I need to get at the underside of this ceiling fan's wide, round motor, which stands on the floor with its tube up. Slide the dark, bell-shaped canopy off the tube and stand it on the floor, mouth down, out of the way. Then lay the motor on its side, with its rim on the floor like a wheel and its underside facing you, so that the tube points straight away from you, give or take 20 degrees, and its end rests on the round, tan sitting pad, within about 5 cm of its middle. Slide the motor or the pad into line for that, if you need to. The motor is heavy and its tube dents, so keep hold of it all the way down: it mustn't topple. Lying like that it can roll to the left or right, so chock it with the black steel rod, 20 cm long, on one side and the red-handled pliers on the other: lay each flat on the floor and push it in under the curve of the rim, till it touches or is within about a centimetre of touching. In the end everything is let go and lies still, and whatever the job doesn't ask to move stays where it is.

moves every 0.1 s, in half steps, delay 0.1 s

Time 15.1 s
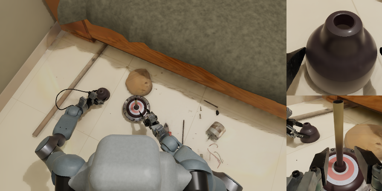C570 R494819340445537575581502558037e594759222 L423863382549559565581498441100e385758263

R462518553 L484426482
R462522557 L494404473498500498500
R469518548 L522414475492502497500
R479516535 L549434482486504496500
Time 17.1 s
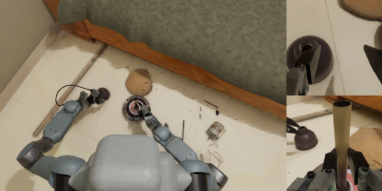C570 R484824354445537575581502558016e583767232 L433846371552570549579483442055e372749256

R498494469500500500484 L563514480474504496460
R497494451 L561514480474506496467
R490496438 L560518478472506496481
R487496434 L555518479472504496495
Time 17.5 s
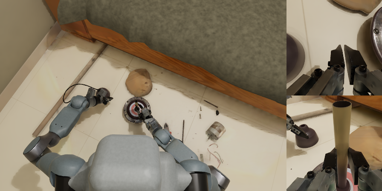C570 R485824349446537576582502557016e585766228 L446850366555577533577469444003e377752263

R485496431 L557518480472502496500
R487496432 L555518479472504496500
R487496432 L557518480472504496500e531496557
R487496434 L553520481474504498500e520474575
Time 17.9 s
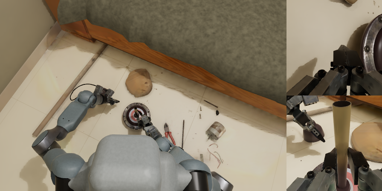C570 R485824338446537576582502557016e587763222 L459853361558580515574455449000e384754272

R487496434 L551522479474506500500
R487496432 L549524479472506500500
R487496432e504484456 L547526478472506500500
R488496442e501486462 L535524483477506503500
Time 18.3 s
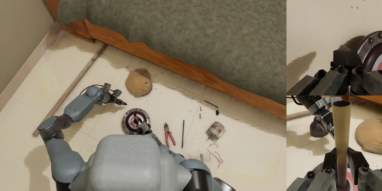C570 R484824326446537576582501558016e589760216 L472857356562579497571443458000e390748288

R490498454 L526522485481504503500
R493498477 L516516490486502502500
R493500491 L509512493490502503500
R495500495 L498506500
